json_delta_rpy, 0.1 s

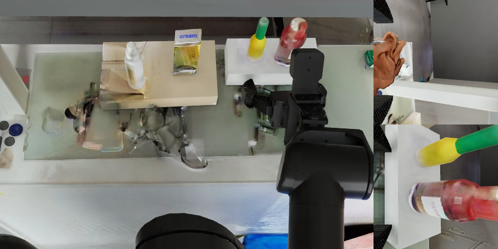R 467 -434 13, 77 1 -64, 1 -100 -1, 105. L 260 222 164, 95 -15 -27, -15 -99 1, 105. Camera 5 -214 857, 40 -4 -92, -2 -100 3

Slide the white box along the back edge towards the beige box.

{"right": {"position": {"x": -4.1, "y": 0.4, "z": 1.8}}}
